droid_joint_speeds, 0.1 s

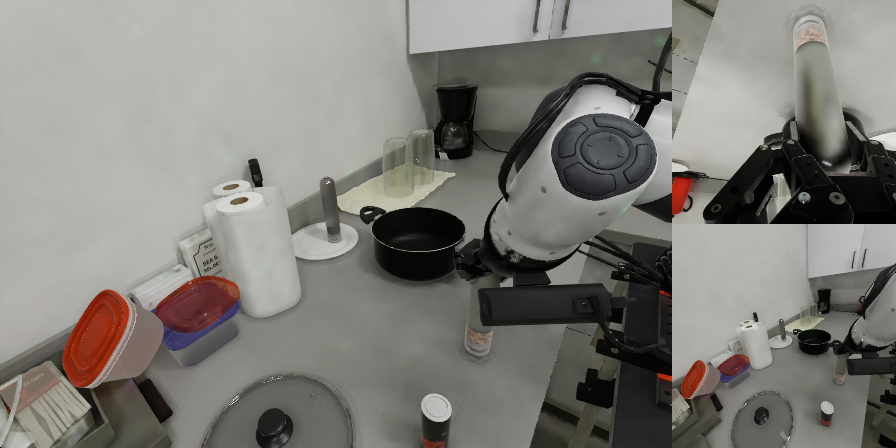R joints 58 6 -28 -154 -67 141 146, 378 106 185, 34 -50 -80, 82 57 -1, 46. Camera 250 595 549, 60 -65 -46, -77 -63 -11

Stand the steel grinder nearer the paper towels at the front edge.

[0.00, -0.02, 0.00, -0.02, -0.01, 0.00, 0.01, 0.95]
